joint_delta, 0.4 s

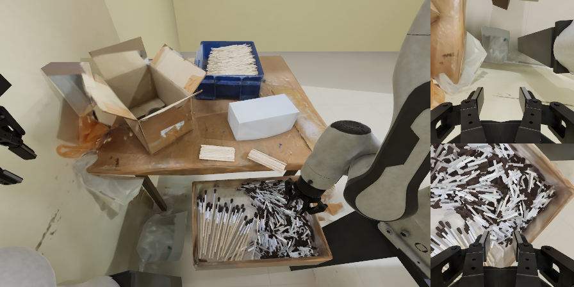R joints 21 26 34 -168 13 190 59, 126 -165 -30, -18 12 -98, -89 -43 11, 30. L joints 14 -59 -5 -168 -5 108 61, 246 471 287, 0 0 -100, -100 6 0, 46. Camera -5 150 561, 61 -15 -78, -23 -97 0

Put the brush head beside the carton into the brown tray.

done
